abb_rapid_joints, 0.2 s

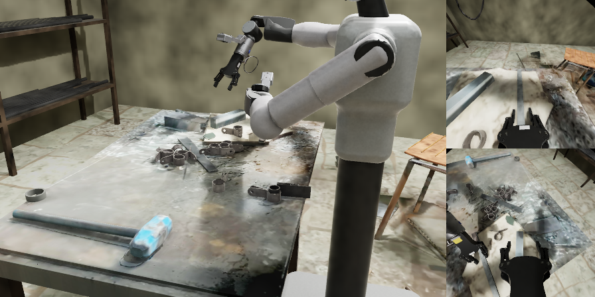R joints 70 65 -65 -62 34 18 75, 525 -355 173, 30 58 -75, 89 -46 0, 70. L joints -53 -4 86 -73 -45 34 -13, 337 -312 29, 5 -76 -65, -100 -7 0, 38. Camera 37 1234 565, 27 -89 -37, -96 -29 -1
T_ROB_R: MoveAbsJ [69.7,65.1,-65.3,-62.1,33.5,17.8,75.1], vmax, fine, tool0;
T_ROB_R: g_MoveTo 69.9;
T_ROB_L: MoveAbsJ [-53.2,-4.1,85.6,-72.6,-45.2,34.3,-12.8], vmax, fine, tool0;
T_ROB_L: g_MoveTo 37.5;

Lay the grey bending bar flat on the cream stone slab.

T_ROB_R: g_MoveTo 70.4;
T_ROB_L: MoveAbsJ [-54.9,-1.8,83.2,-78.0,-47.0,38.0,-12.2], vmax, fine, tool0;
T_ROB_L: g_MoveTo 60.9;
